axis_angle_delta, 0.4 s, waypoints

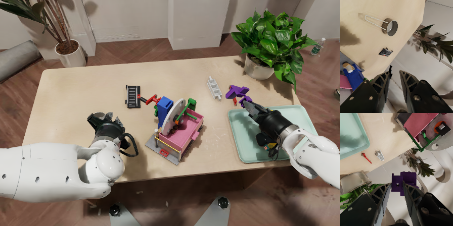R 502 -276 200, 88 41 -25, -21 79 57, 25. L 466 178 202, 89 5 -46, 33 63 70, 19. Camera 83 16 816, 53 -2 -85, -5 -100 0

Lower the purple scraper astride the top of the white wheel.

right position: -0.1 11.3 4.4; rotation: -0.54 -0.45 0.72 25.7; gripper: 0.0
left position: 0.0 0.0 0.0; gripper: 1.9
